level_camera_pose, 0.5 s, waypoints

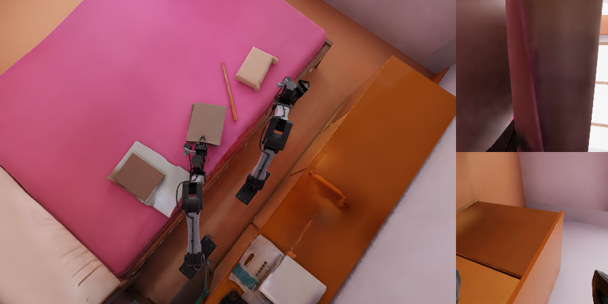R 404 1292 591, 71 44 56, 34 -90 27, 98. L -145 1435 349, 10 21 97, 2 -98 21, 21. Camera 1728, 0 98 19, 100 0 0
R601823398571544556534410527098 L464859337510521597502402521021

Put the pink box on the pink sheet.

R601823398571543556534410527098 L464862338509534594503406533066
